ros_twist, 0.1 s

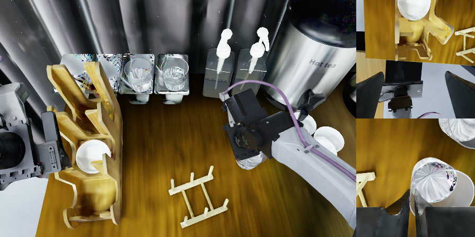R 344 -164 105, 40 1 -92, 20 -98 7, 5. L 261 270 322, 45 -12 -88, 6 -98 16, 87. Camera 50 36 812, 51 -5 -86, -9 -100 0

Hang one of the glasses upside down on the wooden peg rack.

right_twist: {linear: {x: -0.027, y: 0.003, z: 0.055}, angular: {x: 0.34, y: -0.16, z: -0.02}}
right_gripper: {position: 0.000}
left_twist: {linear: {x: -0.005, y: -0.102, z: 0.028}, angular: {x: -0.40, y: 0.05, z: 0.12}}
left_gripper: {position: 0.087}
